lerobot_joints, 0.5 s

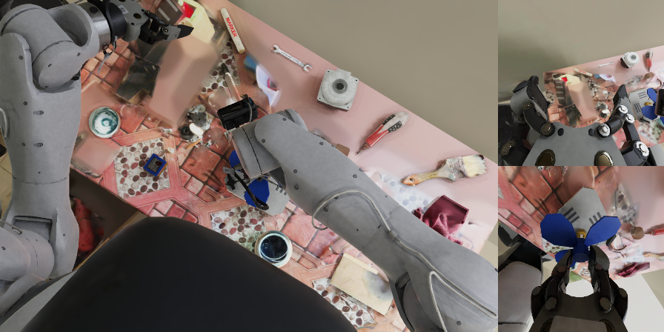R joints -9 -86 -12 -81 -10 25 76, 333 55 137, 0 -1 -100, 84 -54 0, 30. L joints 82 -85 -117 -117 60 -33 -69, 462 349 287, 81 -21 -55, -25 -97 2, 121. Camera 198 8 1078, 13 8 -99, 54 -84 0
{"right_j1.pos": -8.6, "right_j2.pos": -86.3, "right_j3.pos": -12.2, "right_j4.pos": -80.6, "right_j5.pos": -10.2, "right_j6.pos": 24.5, "right_j7.pos": 75.5, "right_grip.pos": 25, "left_j1.pos": 82.1, "left_j2.pos": -84.6, "left_j3.pos": -117.5, "left_j4.pos": -117.2, "left_j5.pos": 60.2, "left_j6.pos": -32.9, "left_j7.pos": -69.0, "left_grip.pos": 100}

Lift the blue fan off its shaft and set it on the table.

{"right_j1.pos": -7.1, "right_j2.pos": -86.6, "right_j3.pos": -14.0, "right_j4.pos": -80.7, "right_j5.pos": -7.5, "right_j6.pos": 24.8, "right_j7.pos": 73.7, "right_grip.pos": 0, "left_j1.pos": 86.3, "left_j2.pos": -78.6, "left_j3.pos": -113.4, "left_j4.pos": -117.6, "left_j5.pos": 57.5, "left_j6.pos": -40.3, "left_j7.pos": -68.2, "left_grip.pos": 40}
